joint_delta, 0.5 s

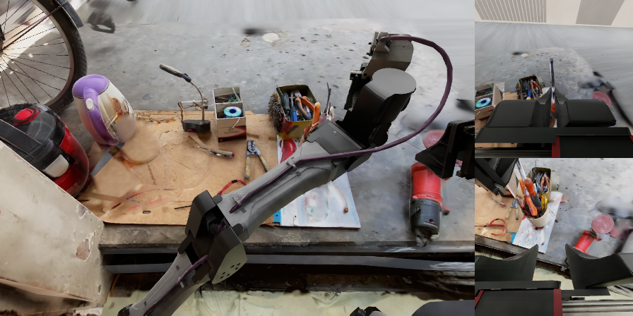R joints -44 80 88 -59 -48 -40, 305 -372 295, 83 24 -51, 26 -97 -3, 59. L joints -56 138 144 -3 -39 -3, 458 -261 345, 96 -29 3, -29 -95 8, 6. Camera -8 3 700, 59 3 -80, 1 -100 -2

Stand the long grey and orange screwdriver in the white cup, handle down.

R500500500500500500501 L510526496498491491494
